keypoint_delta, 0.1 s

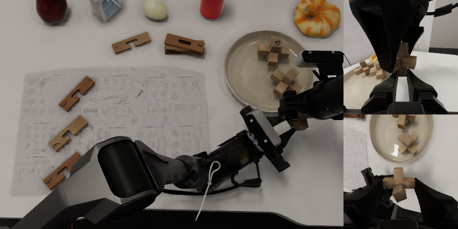R 261 739 301, -18 97 18, 98 16 8, 69. L 254 782 292, 85 12 52, 51 9 -85, 19. Camera 859, 1 93 37, 100 -1 0

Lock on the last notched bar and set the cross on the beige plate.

R497497497521502518496498485 L500500500493498511507500489
